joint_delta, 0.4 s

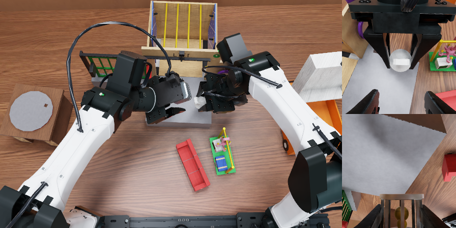R joints 19 102 82 -59 -28 100, 325 -58 137, 0 49 -87, -98 -18 -10, 34. L joints -24 86 66 -33 37 46, 306 8 199, 19 -74 -64, -98 -18 -8, 41. Camera 32 31 893, 33 0 -94, -2 -100 0

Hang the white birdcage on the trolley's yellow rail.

R506510490517478521490 L500500500500500500499
